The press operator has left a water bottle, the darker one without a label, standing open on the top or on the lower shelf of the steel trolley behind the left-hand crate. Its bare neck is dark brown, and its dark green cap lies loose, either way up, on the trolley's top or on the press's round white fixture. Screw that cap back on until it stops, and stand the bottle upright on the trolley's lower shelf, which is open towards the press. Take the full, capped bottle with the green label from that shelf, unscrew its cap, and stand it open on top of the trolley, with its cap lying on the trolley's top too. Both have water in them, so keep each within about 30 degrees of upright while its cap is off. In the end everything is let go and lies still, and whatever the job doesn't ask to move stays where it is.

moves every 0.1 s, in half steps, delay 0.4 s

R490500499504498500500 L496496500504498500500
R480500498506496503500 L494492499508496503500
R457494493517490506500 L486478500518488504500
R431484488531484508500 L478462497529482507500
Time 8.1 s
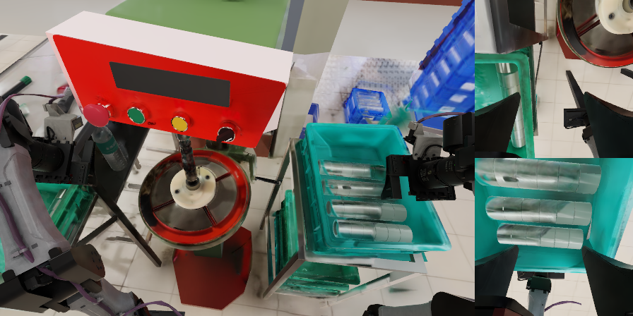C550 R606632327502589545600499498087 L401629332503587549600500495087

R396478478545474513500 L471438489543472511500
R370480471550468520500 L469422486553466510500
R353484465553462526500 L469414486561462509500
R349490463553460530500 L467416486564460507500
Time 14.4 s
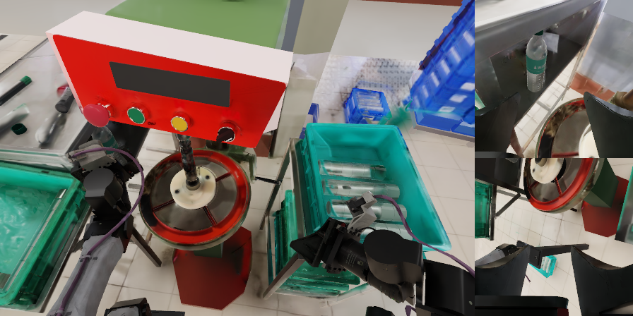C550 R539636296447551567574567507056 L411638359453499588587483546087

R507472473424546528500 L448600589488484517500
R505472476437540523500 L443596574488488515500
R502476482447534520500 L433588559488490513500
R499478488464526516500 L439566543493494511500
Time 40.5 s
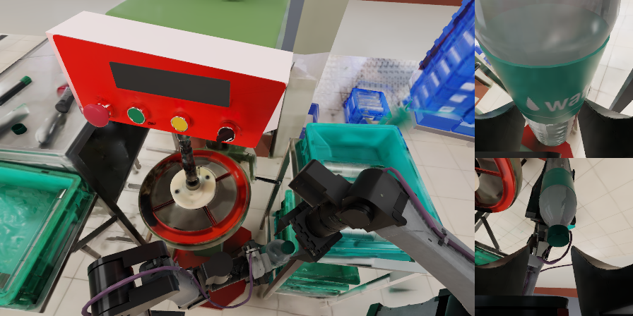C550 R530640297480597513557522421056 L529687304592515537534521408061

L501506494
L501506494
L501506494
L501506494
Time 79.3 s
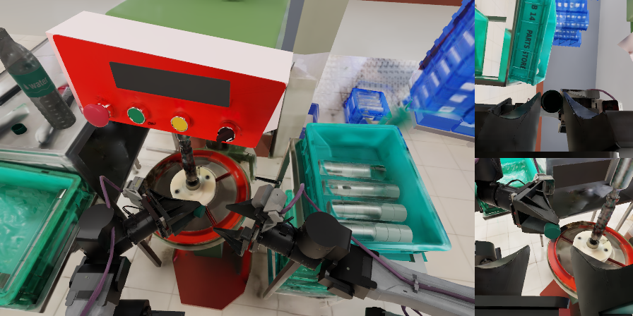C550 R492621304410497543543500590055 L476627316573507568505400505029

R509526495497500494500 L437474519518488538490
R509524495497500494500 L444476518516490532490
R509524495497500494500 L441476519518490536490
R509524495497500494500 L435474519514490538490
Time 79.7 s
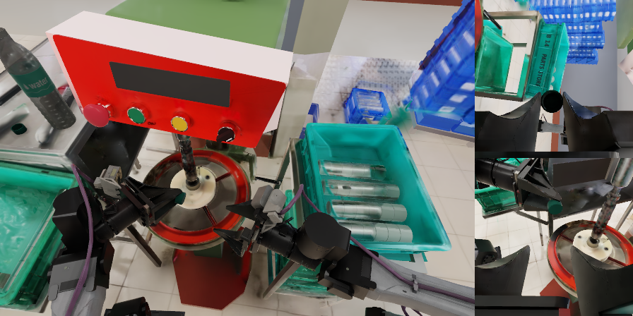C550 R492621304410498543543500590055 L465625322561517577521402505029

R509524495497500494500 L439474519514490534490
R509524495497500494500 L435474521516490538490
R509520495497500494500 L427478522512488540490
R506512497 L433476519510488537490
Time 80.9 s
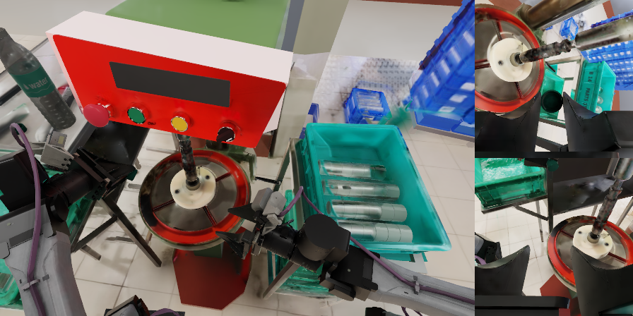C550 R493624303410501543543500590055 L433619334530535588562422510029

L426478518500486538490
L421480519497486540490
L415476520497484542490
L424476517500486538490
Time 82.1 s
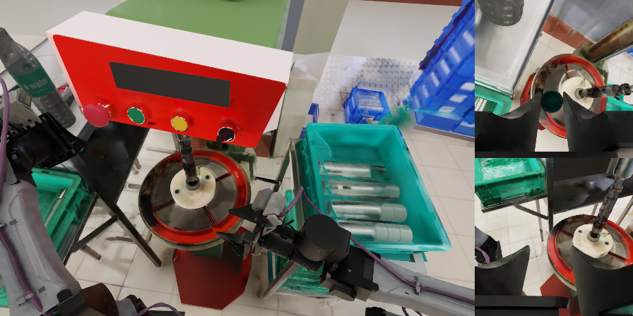C550 R493624303410502543543500590055 L401611348493545589591466524029

L430480516494488536490
L443494522495490528490
L457504525498494520490
L465510524500494514490
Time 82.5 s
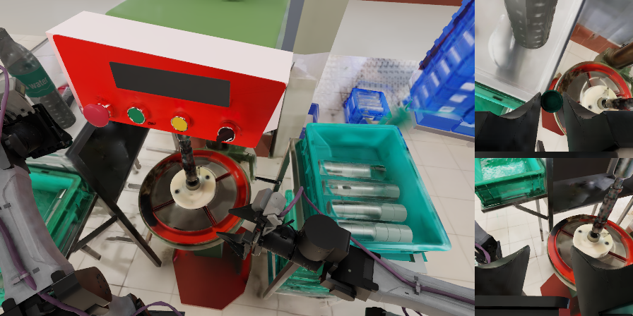C550 R493624303410502543543500590055 L390610352480546587594483530029

L475514523499496510490
L484518512497498506490
L489528509
L491532505
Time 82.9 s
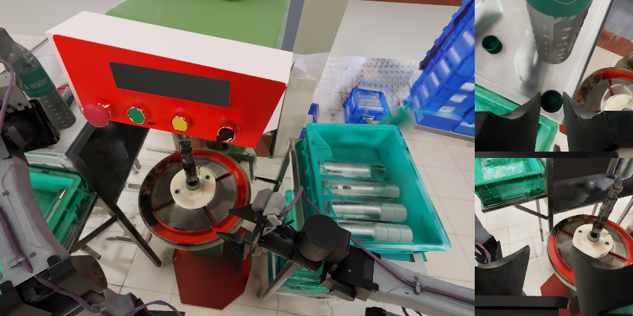C550 R493624303410502543543500590055 L381610355471545584594496535029

L496530504
L498524500
L500518498
L500516496
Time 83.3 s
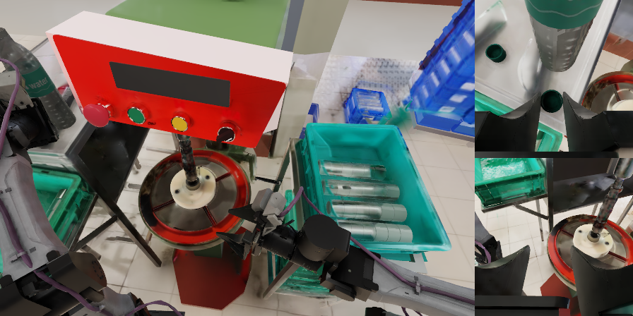C550 R493624303410502543543500590055 L379611358469544585594499535029

L503506494
L505498491
L505498491
L505498491
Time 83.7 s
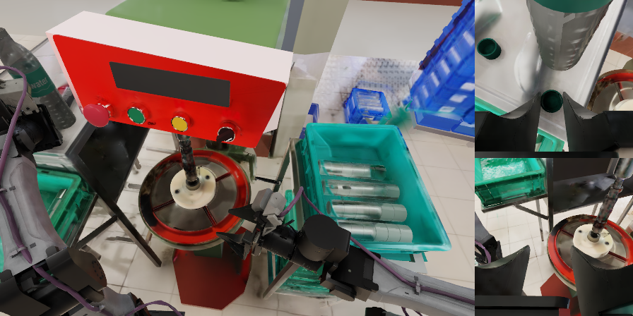C550 R493624303410502543543500590055 L378617359469545584594499535029

L505498491
L505498491
L505498493
L503498494
L502498496
L502498496
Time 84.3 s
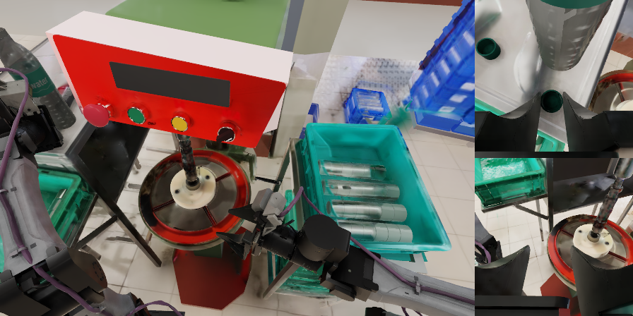C550 R493624303410502543543500590055 L378617359469545584594499535029

L502498496
hold
hold
hold
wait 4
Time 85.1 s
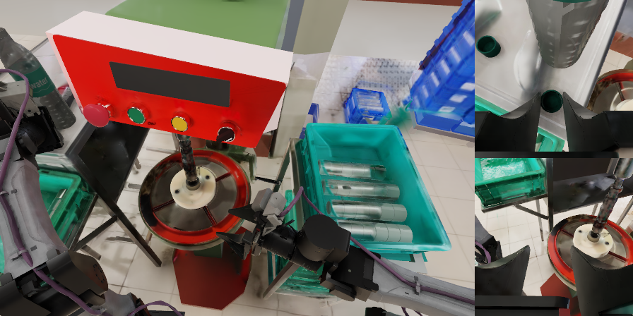C550 R493624303410502543543500590055 L379617358469545584594499535029

L500498500500500500520
L500498500500500500520
L500498500500500500517
hold
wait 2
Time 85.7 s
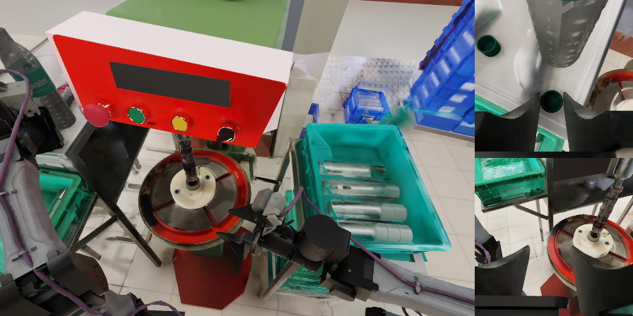C550 R493624303410502543543500590055 L379617358469545584594499535039

hold
L500484496
L503470492
L503448490
L499434492506500503500
L470450497504494502508
L443468504502488500508
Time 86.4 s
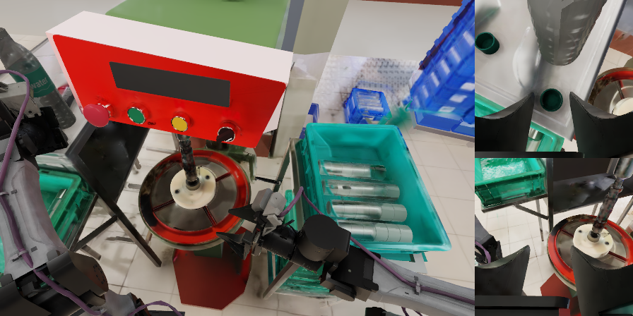C550 R493624303410502543543500590055 L379617357469546583594499535048

L415492506500482498505
L397504504500478498500
L413508504502482498500
L416508513504480500500
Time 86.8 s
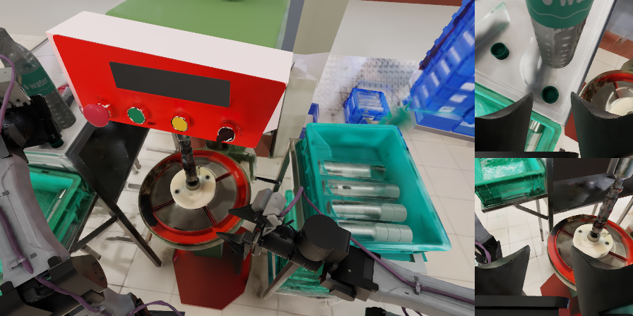C550 R493624303410502543543500590055 L380606355468543584593500536053

L415504524510478503500
L421502525510478503500
L427514524508478499500
L433512526508480499500
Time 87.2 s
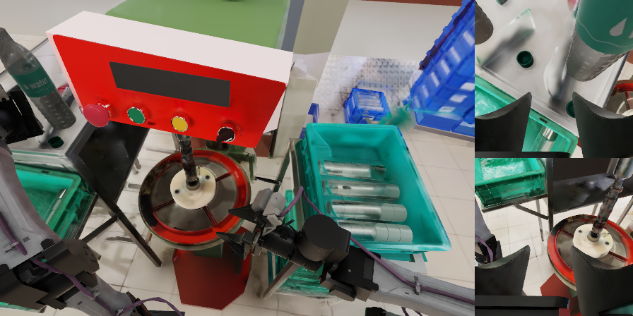C550 R493624303410502543543500590055 L368606356461543581590500543055

L439510525510482501500
L449510520508484499500
L460516516504488496500
L466524516503490494500
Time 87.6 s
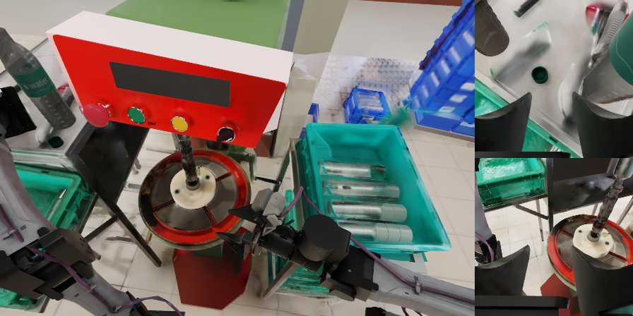C550 R493624303410502543543500590055 L359607361453538580587502550055

L468522518502494496500
L472518519502494496500
L474518517502496496500
L476516517502496496500
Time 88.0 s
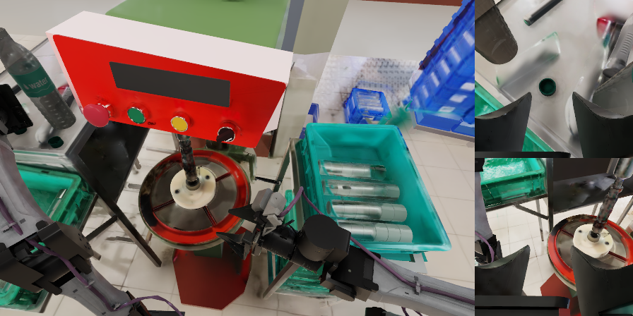C550 R493624303410502543543500590055 L354608364448535578584502555055

L476514517
L478512518
L480508514504496498500
L483506510504496498500
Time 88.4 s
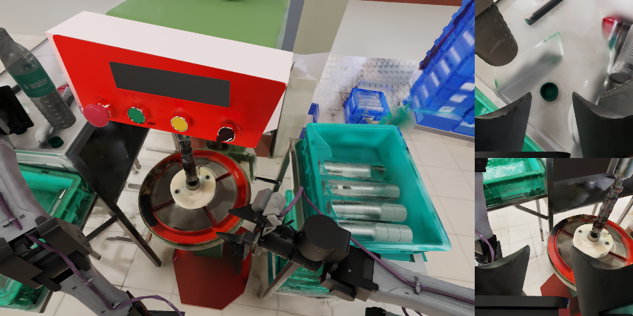C550 R493624303410502543543500590055 L351610366448536577583502556055

L485506508
L487510509
L487510507
L487510507
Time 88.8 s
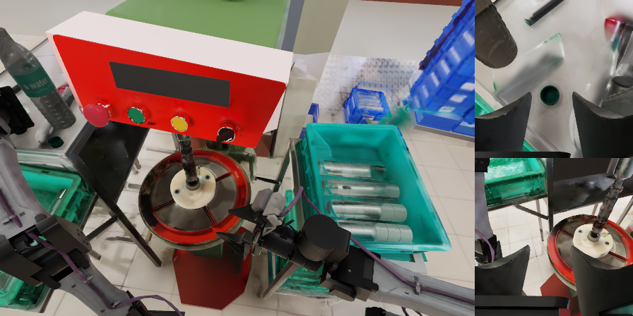C550 R493624303410502543543500590055 L350611367447536577583502556055

L487510507
L487510507
L487510507
L487510507
L487510507
L489512507
L489512507
L487518509
L485526508
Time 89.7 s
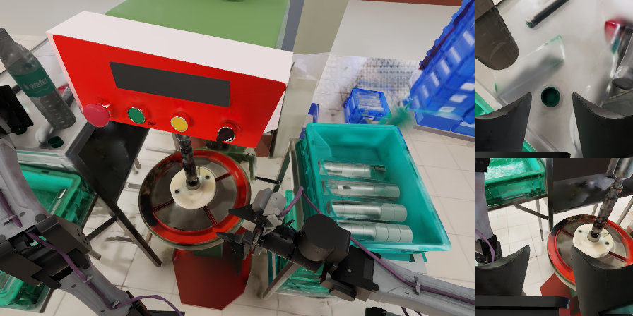C550 R493624303410502543543500590055 L350610367447535577583501556055

L485536510
L485546508497498494500
L487540505499498494500
L490528503
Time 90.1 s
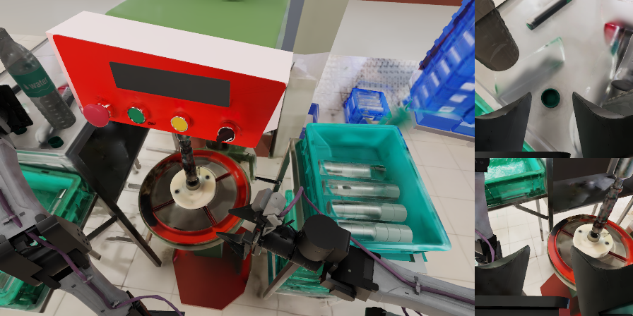C550 R493624303410502543543500590055 L350610367446533578583501556055

L492526501
L492522501
L492526501
L494522499
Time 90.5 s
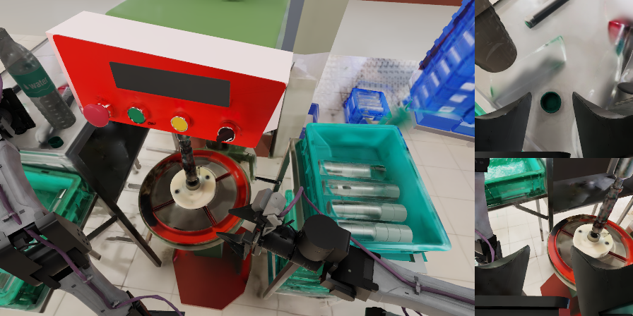C550 R493624303410502543543500590055 L348614369447534577583501556055

L496510496
L498504496
L498502496
L499502494
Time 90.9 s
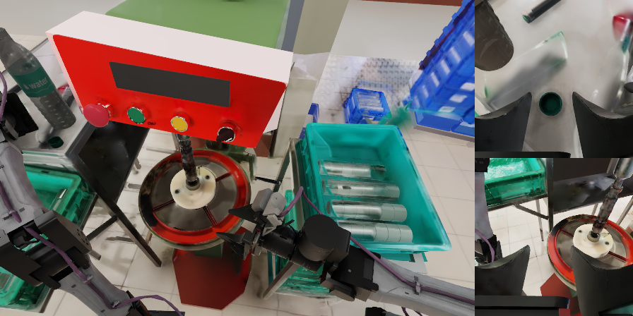C550 R493624303410502543543500590055 L347617370447535577583501556055

L499502494
L499502494
L499502494
L499502494
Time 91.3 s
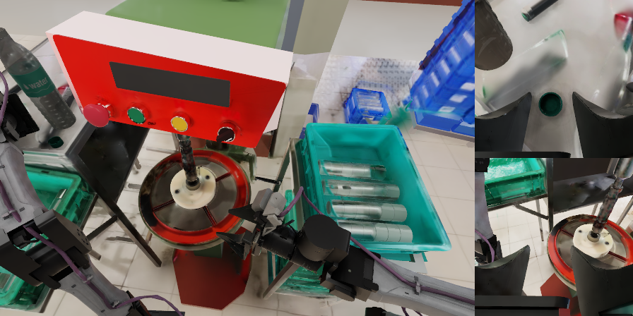C550 R493624303410502543543500590055 L347618370447535577583501556055

L499502494
L499502494
L499500494
L498502496
L498500496
L496500496498500500460
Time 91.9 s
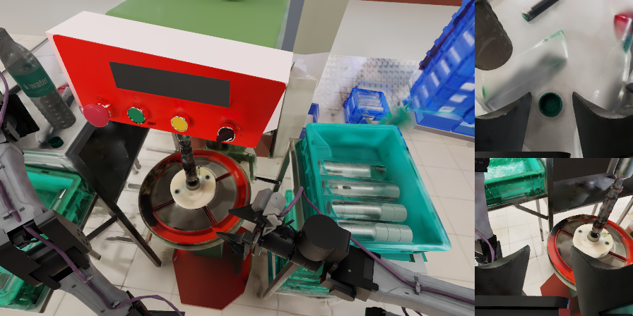C550 R493624303410502543543500590055 L347618370447535577582500557055

L496500496498500500460
L496500496498500500462
L496498496498500500472
L496498496500500500472
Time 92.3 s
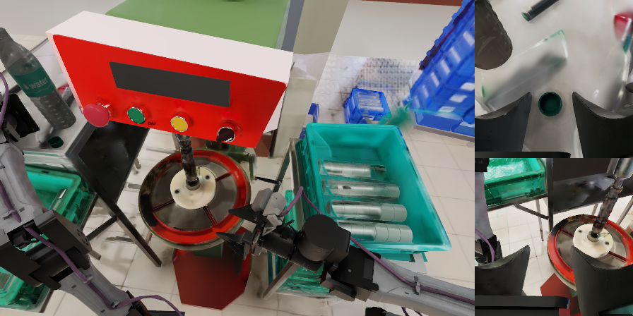C550 R493624303410502543543500590055 L347618370447535577582500557047

L496498496500498500472
L497494494
L499488492
L501470488
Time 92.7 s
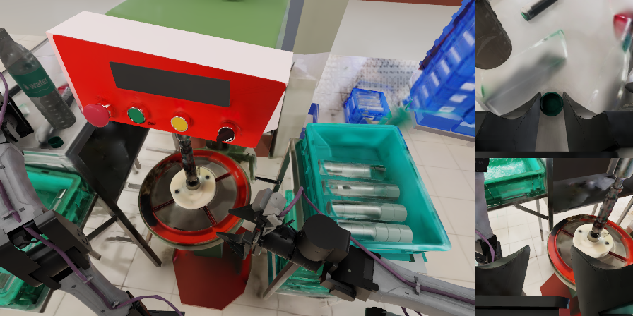C550 R493624303410502543543500590055 L347618370447535577582499557029

L504454484
L502436486
L497430492504500504490
L490462499
L483492506
L483514508
L485514508
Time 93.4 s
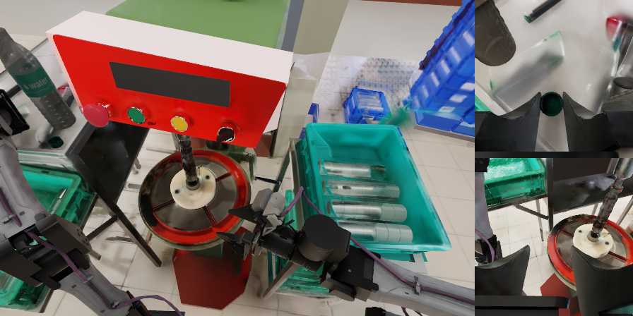C550 R493624303410502543543500590055 L350611367447536577582499557029

L487508507
L487506505
L487506507
L487506507
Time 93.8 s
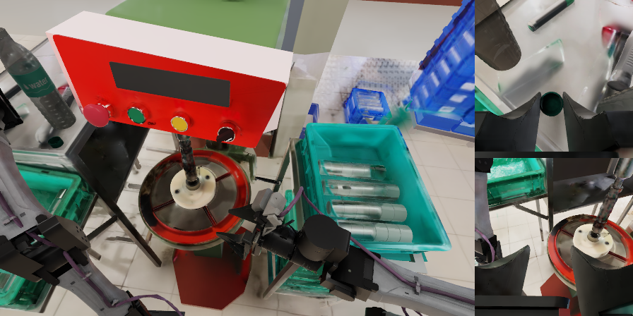C550 R493624303410502543543500590055 L350607366447535577582499557029

L487506507
L487506507
L487506507
L487506507
L487508505
L487508507
L500506498500502496490
L513504491501504492490
L539502478504508482490
L566488465509512477490
L579470461513514477490
L587462460517514476490
L589474464515516474490
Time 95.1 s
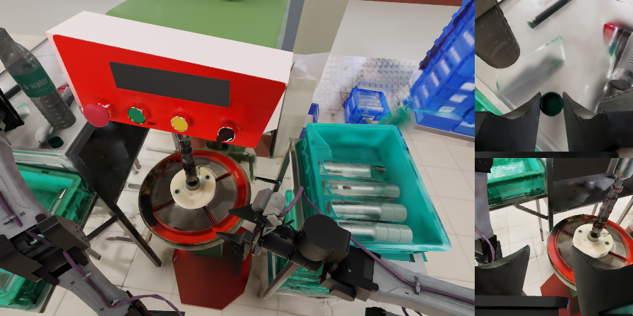C550 R493624303410502543543500590055 L351609366448538577582497557029

L590488466514516469490
L565496479509514475490
L567498481509514475490
L573500478509516473490
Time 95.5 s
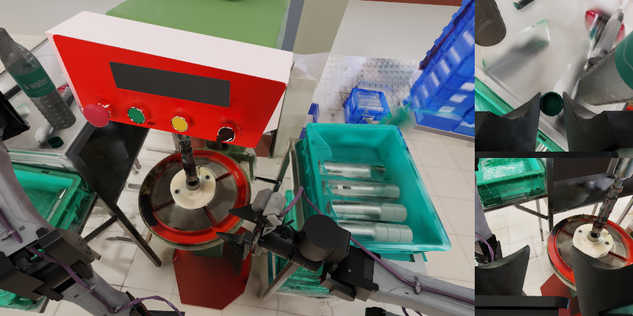C550 R493624303410502543543500590055 L362607359456540581584485553029

L586502472510516469490
L567492479511514477490
L571494480511514477490
L579504481509516473490
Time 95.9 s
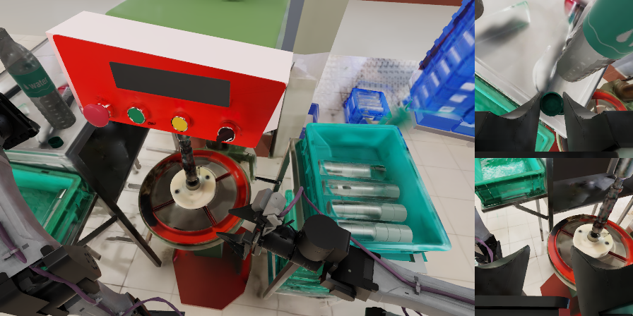C550 R493624303410502543543500590055 L373606355465541584583473548029

L589508480510518469490
L570498488509516477490
L574498488509516477490
L580506487507518473490
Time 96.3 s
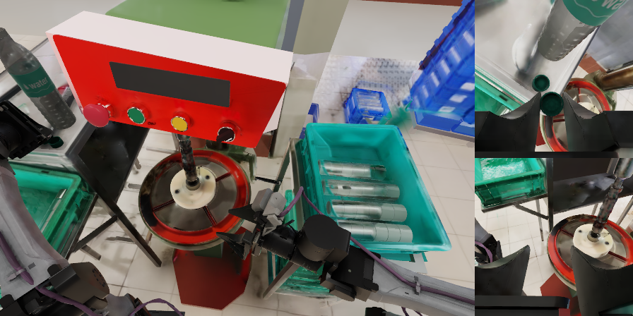C550 R493624303410502543543500590055 L384607350475542587582461542029

L592512484508520469490
L573504492509518477490
L575502493509518477490
L582506489507518475490
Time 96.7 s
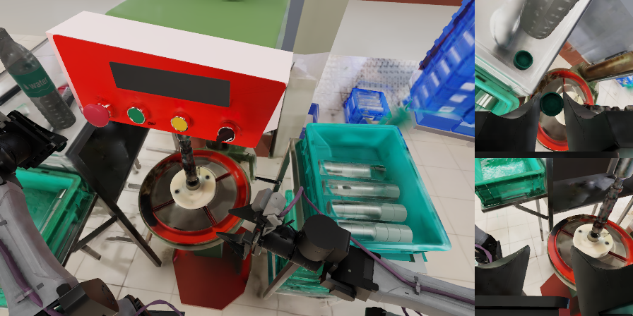C550 R493624303410502543543500590055 L394608345483541589577449538029

L596512485508520469490
L572502490507518477490
L574502488507518475490
L580510487505520472490
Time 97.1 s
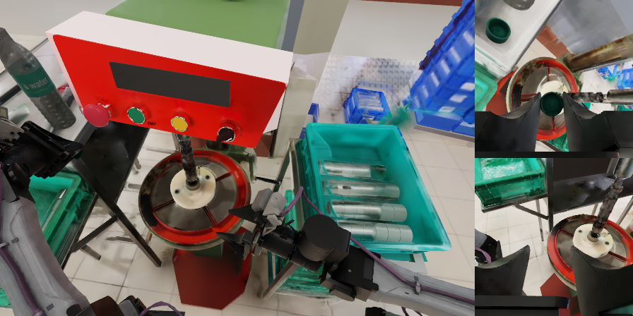C550 R493624303410502543543500590055 L405611342493540591572439532029

L593516480506522468490
L597510477506522466490
L597508475506522466490
L596510475504524464490
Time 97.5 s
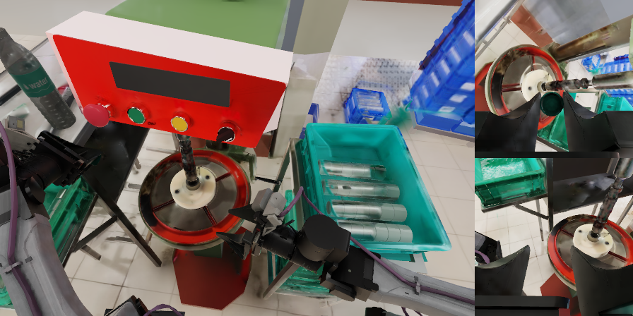C550 R493624303410502543543500590055 L416613339504538593566430526029

L594512474502524464490
L594514474502524464490
L592514474502524464490
L590514470500524464490
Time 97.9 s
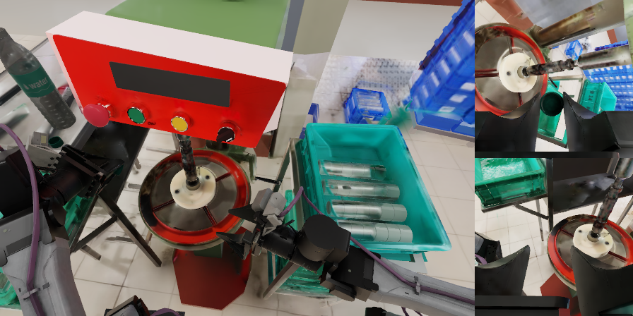C550 R493624303410502543543500590055 L430616335517533593558420518029

L588516468496524463490
L582514469496524465490
L580514469496524465490
L582516467494526463490
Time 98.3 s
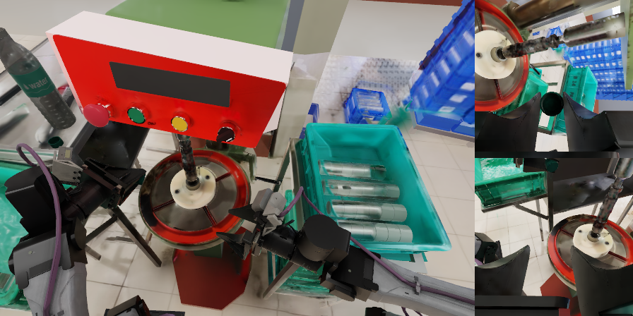C550 R493624303410502543543500590055 L444619330531526591546412509029

L574516470494524467490
R496500502 L572516468492524467490
R494502503 L572518468492524465490
R491502505 L559516475490518469490
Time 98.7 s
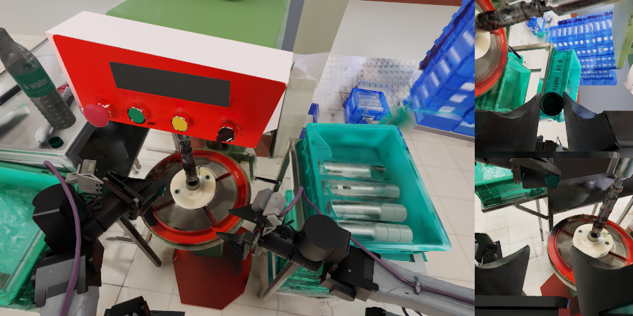C550 R493624303410502543543500590055 L457622325545518587533406503029

R485502508 L551514478489514471490
R481504510 L546512483491512475490
R479502512 L542512483491512477490
R481494512 L534512488490510481490
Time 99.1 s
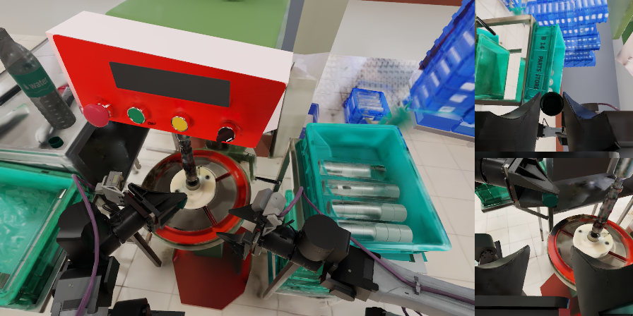C550 R493624303410502543543500590055 L470624318561509579518402497029

R485486510 L521506496491504487490
R481484512 L510502501495500493490
R476482513503500506500 L503500506
R474482515503500506500 L501498506
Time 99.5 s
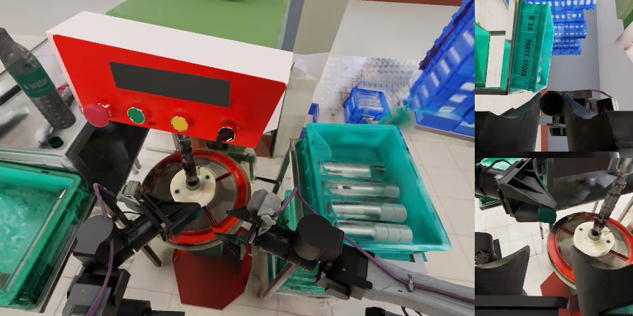C550 R492627304410504543543500590055 L479626313569502572505400498029

R480482514 L504500504
R481480512 L504500504
R478478514 L504500502
R474478513 L504500502
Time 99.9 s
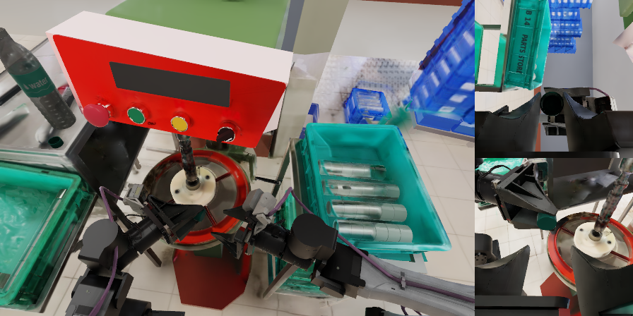C550 R490628305410504543543500590055 L480627313570501572501400500029

R476482513 L504500502
R481480510 L504500502
R487478509 L504500502
R489478507 L504500502
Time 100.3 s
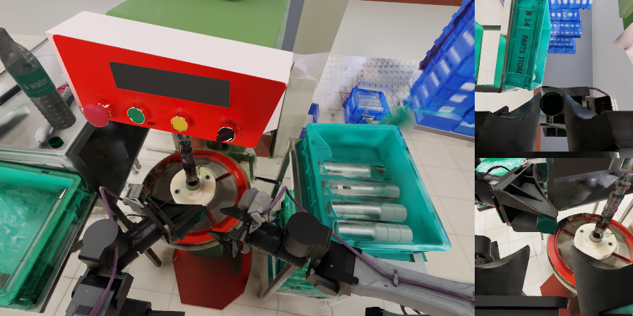C550 R488629306410504543543500590055 L480627313569501572501400500029

R489478507 L504500502
R489478507 L502500504
R489478507 L500500504
R489478507 L500500504
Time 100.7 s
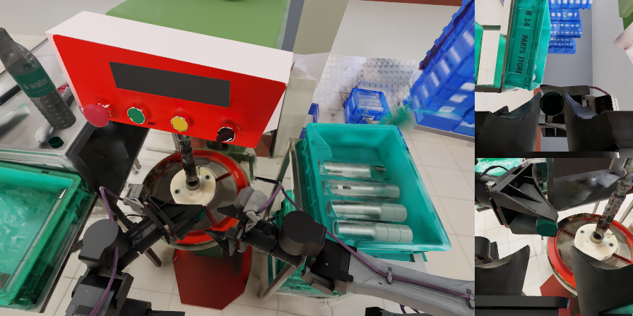C550 R486629306410504543543500590055 L480627313570501572501400500029

R489478507
R489480507
R489480507
R491486505
R493488505
R494488503
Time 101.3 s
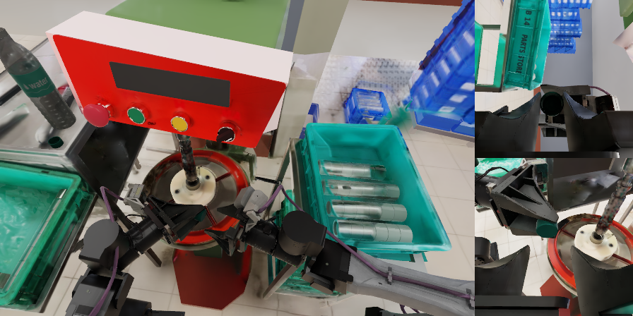C550 R486629306410503543543500590055 L480627313570501572501400500029

R494486503
R494486503
R493486505
R494486503
